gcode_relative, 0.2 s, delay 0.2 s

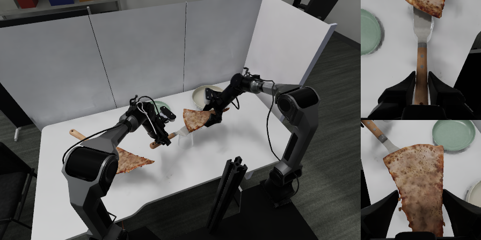R 354 -162 135, 12 53 -84, 94 -34 -8, 87. L 289 64 147, 10 -25 -96, -92 -39 1, 23. Camera -201 155 822, 63 -22 -75, -33 -94 0

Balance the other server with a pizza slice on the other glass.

T1 G91 G1 X-0.4 Y0.4 Z-4.5 A0.0 B0.0 C0.0 S83.2
T2 G91 G1 X-1.3 Y-0.2 Z-1.1 A-0.3 B-0.2 C-0.1 S19.8
